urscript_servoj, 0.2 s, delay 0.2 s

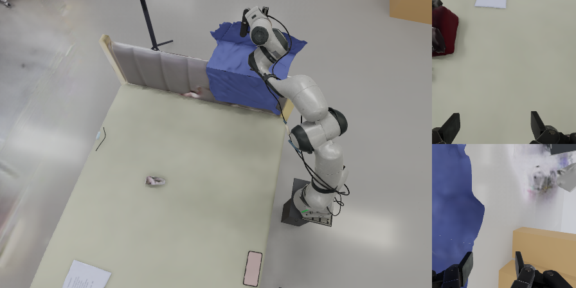R joints -27 21 -28 -73 -33 135 -37, 454 -983 593, 2 -84 -54, 1 -54 84, 58. L joints 7 -64 4 -163 -1 126 11, 346 351 385, 46 0 -89, -3 -100 -2, 89. Camera 417 149 1626, 9 -38 -92, -97 -24 0
servoj([-0.4773, 0.3625, -0.4958, -1.2804, -0.5706, 2.3642, -0.6467]) # right
rq_move(88) # right
servoj([0.1218, -1.1083, 0.0653, -2.8464, -0.0146, 2.2075, 0.1863]) # left
rq_move(0) # left

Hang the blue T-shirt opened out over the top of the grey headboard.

servoj([-0.4130, 0.2123, -0.4714, -1.3755, -0.5529, 2.2177, -0.6902]) # right
rq_move(48) # right
